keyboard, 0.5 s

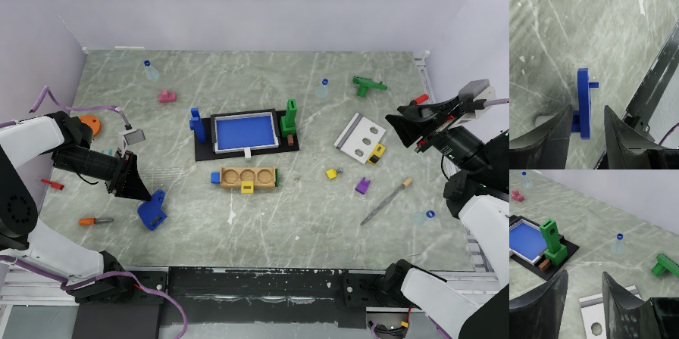R 299 487 334, -62 0 78, 78 0 62, 33. L -266 652 213, 76 64 -5, 54 -67 -51, 30. Camera 720, 0 92 39, 100 0 0

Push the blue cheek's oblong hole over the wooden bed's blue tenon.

L> d9 f8 s2 x1
